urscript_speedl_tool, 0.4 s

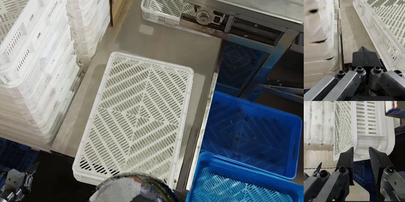R 185 1230 197, -64 28 72, 31 95 -10, 23. L -341 1163 314, 39 39 83, 90 0 -43, 0. Camera 1324, 5 89 44, 100 -6 0

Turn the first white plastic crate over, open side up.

speedl(in_tool([0.005, 0.007, 0.008, 0.22, 0.01, 0.40]), a=5) # right
rq_move(159) # right
speedl(in_tool([0.084, -0.055, -0.054, 0.16, 0.14, -0.07]), a=5) # left
rq_move(255) # left
